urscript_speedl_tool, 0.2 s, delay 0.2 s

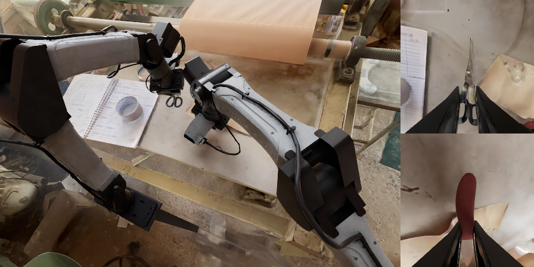R -74 526 350, -21 94 27, -79 -32 53, 20. L -188 492 463, -2 96 28, 100 4 -6, 26. Camera 571, -17 85 50, 98 20 0

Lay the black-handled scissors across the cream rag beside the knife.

speedl(in_tool([0.002, -0.003, 0.000, 0.00, 0.00, 0.00]), a=5) # right
rq_move(218) # right
speedl(in_tool([0.000, 0.000, 0.000, 0.00, 0.00, 0.00]), a=5) # left
rq_move(203) # left
